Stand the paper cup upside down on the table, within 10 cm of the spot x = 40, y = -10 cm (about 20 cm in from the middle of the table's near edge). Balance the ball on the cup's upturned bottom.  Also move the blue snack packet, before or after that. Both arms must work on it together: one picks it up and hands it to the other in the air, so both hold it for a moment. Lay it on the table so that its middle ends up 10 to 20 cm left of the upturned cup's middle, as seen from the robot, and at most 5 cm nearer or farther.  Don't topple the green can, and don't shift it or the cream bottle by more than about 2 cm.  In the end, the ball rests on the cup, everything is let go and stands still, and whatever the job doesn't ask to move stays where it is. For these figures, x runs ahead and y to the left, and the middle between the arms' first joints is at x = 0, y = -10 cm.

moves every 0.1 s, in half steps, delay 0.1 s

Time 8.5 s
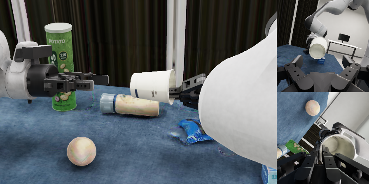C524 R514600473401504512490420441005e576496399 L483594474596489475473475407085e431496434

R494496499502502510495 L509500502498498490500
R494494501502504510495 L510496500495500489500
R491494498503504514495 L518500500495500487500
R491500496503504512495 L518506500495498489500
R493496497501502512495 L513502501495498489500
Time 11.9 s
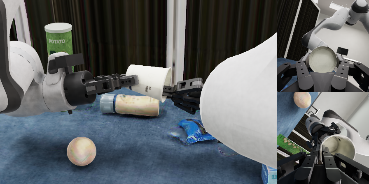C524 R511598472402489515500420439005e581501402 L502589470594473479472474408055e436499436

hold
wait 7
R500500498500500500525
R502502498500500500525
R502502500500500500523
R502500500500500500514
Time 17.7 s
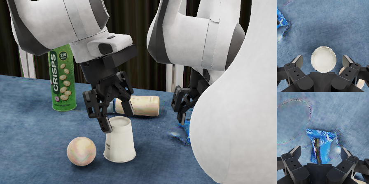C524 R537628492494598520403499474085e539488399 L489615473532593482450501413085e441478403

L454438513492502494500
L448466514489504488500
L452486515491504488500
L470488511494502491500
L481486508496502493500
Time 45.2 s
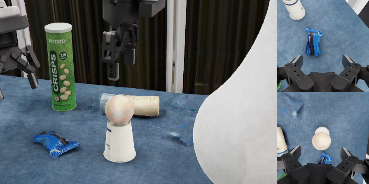C524 R491588471499600500467500406085e536475371 L430608489534588467431500428085e428481414

hold
hold
hold
hold
hold
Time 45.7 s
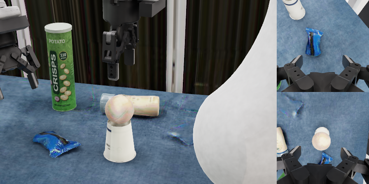C524 R491588471499600500467500406085e536475371 L430608489534588467431500428085e428481414

hold
hold
hold
hold
hold
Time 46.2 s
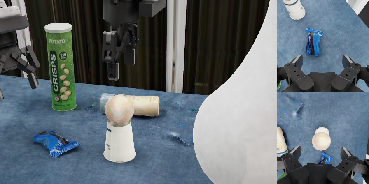C524 R491588471499600500467500406085e536475371 L430608489534588467431500428085e428481414

done
